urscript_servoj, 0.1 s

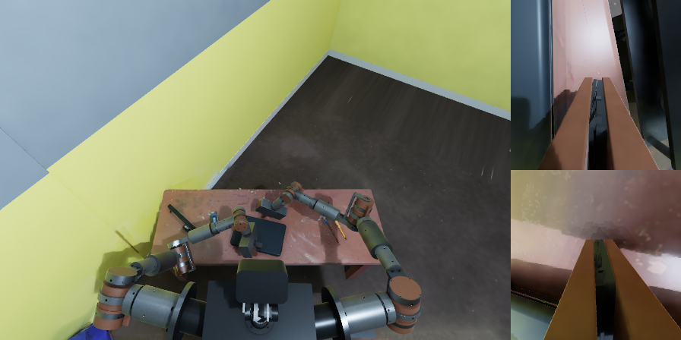R joints -28 82 17 -53 68 60 63, 514 -25 23, 12 35 -93, -17 -91 -37, 0. L joints -118 -98 146 -87 -44 98 21, 298 19 38, -34 -24 -91, -94 19 30, 0. Camera -129 12 1384, 57 1 -82, 3 -100 1
servoj([-0.4952, 1.4383, 0.3051, -0.9168, 1.1871, 1.0534, 1.1073]) # right
rq_move(255) # right
servoj([-2.0665, -1.7057, 2.5472, -1.5175, -0.7706, 1.7031, 0.3680]) # left
rq_move(255) # left

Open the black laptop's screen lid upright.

servoj([-0.5013, 1.4319, 0.2936, -0.9543, 1.1749, 1.0520, 1.1420]) # right
servoj([-2.0804, -1.7106, 2.5432, -1.4776, -0.7737, 1.6903, 0.3911]) # left
